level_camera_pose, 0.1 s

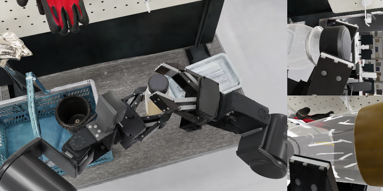R 31 537 287, -87 -46 17, -19 -1 -98, 56. L 35 631 290, 75 23 61, 63 1 -78, 54. Camera 921, 0 90 43, 100 0 0
R508634322413454517481499402056 L509658322575523561563501422054

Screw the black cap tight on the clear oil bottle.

R508634323412453498502500400056 L507658323585524546547502412012
